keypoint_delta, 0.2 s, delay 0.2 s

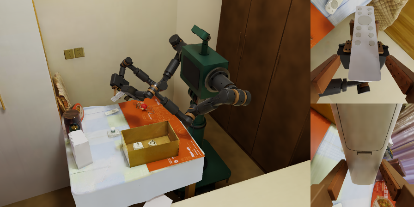R -267 1072 1663, -10 39 -92, -66 -71 -23, 37. L -208 1027 1638, -61 36 70, -68 -70 -23, 54. Camera 1270, 0 56 83, 100 0 0

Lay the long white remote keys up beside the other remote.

R500500500489488496511512504 L490506512523524507477476492
